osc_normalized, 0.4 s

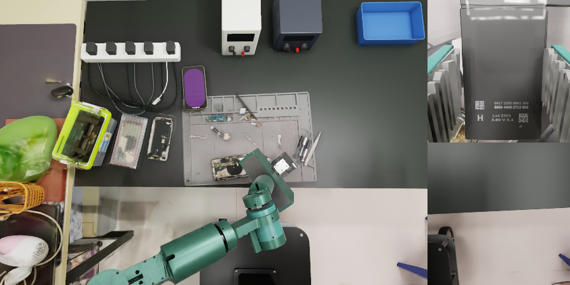R 434 -457 279, 22 0 -97, -5 -100 -1, 80. L 442 -8 56, 20 -28 -94, -79 -61 1, 37. Camera 421 140 814, 13 3 -99, 1 -100 -3

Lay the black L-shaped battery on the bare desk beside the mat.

[0.000, 0.000, 0.000, 0.000, 0.000, 0.000, -1.00, 0.007, -0.120, 0.025, -0.113, -0.072, -0.213, 0.36]
